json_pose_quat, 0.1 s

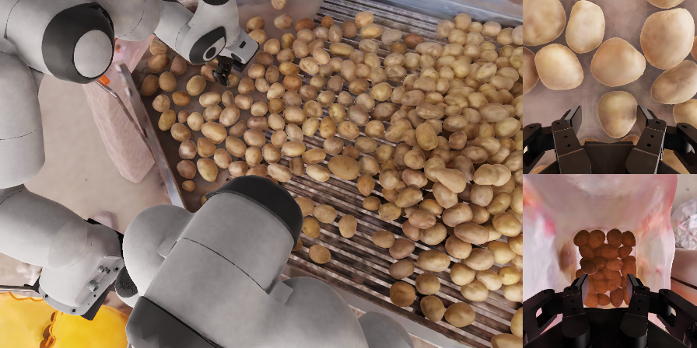R -26 22 -51, -7 -23 -97, -96 -26 13, 45. L 634 222 19, 8 -1 -100, -99 15 -8, 62. Camera 34 -153 995, 32 15 -93, 42 -91 0
{"right": {"position": [-0.026, 0.022, -0.051], "rotation": [0.112, 0.794, -0.596, 0.041], "gripper": 0.045}, "left": {"position": [0.634, 0.222, 0.019], "rotation": [0.028, -0.650, 0.759, -0.029], "gripper": 0.062}}

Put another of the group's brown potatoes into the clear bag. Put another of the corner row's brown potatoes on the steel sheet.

{"right": {"position": [-0.011, 0.016, 0.046], "rotation": [0.076, 0.789, -0.605, 0.076]}, "left": {"position": [0.615, 0.220, 0.091], "rotation": [0.021, -0.656, 0.754, -0.023]}}
